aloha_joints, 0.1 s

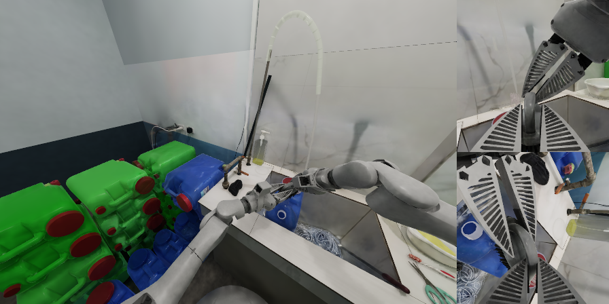R joints -73 -70 15 -143 -26 -38 60, 522 -300 182, 67 7 -74, 74 8 67, 12. L joints 48 6 34 -99 0 8 -30, 502 -260 168, 45 -89 -8, -89 -44 -8, 30. Base. Camera 49 24 637, 87 0 -50, 0 -100 0
[0.845, 0.109, 0.593, -1.728, 0.003, 0.145, -0.516, 0.25, -1.273, -1.216, 0.264, -2.501, -0.452, -0.671, 1.047, 0.10, 0.000, 0.000, 0.000]

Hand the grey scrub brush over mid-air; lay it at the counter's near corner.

[0.845, 0.109, 0.592, -1.727, 0.004, 0.145, -0.511, 0.00, -1.274, -1.216, 0.264, -2.502, -0.452, -0.671, 1.048, 0.00, 0.000, 0.000, 0.000]
